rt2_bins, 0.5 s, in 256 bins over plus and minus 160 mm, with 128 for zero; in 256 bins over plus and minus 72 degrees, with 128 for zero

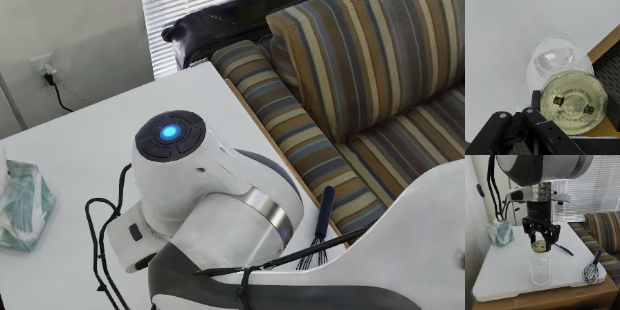R 579 267 183, -1 0 -100, -98 -19 1, 65. Camera 381 515 929, 28 -52 -81, -88 -47 0

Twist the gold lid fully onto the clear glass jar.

0 128 128 128 128 128 128 182
